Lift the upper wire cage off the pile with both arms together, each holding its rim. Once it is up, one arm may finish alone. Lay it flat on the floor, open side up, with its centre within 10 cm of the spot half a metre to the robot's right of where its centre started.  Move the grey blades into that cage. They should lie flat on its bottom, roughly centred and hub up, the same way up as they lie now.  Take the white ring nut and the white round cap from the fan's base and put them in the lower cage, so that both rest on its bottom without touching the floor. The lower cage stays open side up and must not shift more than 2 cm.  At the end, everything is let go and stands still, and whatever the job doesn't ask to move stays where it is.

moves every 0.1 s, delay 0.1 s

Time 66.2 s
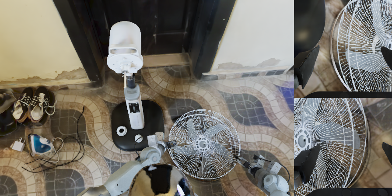C565 R630860319480581555578547458082e633740208 L531858346535581547593462497081e436781253

R498517510501500500479 L506517507500500501479
R498518509500500500470e500511515 L507517508501500500470e507498515
R498517510500500500479e500510516 L505518507500500500479e505497516
R498516510500500500471 L505518507500501501471
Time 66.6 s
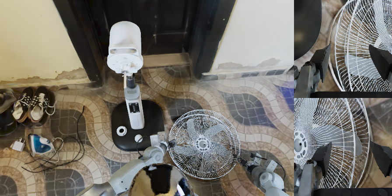C565 R629865322480581555578548459053e632745212 L533864348534581547593462497053e439781256

R499516510500500500480 L507516507500500500480
R499510505500500500460 L503510504500500500460
R500504501500500500468 L499504501500500501468
R499501499500500500480 L499501501501500501480
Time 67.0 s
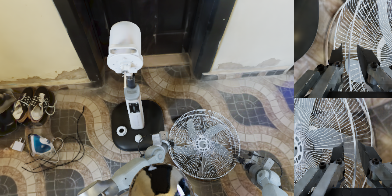C565 R629870325480581555578548459013e631749216 L535869350534581547593462497013e442781260

R497500501
R497500501
R496499501
R496487501 L499489500
R497476501 L499477500
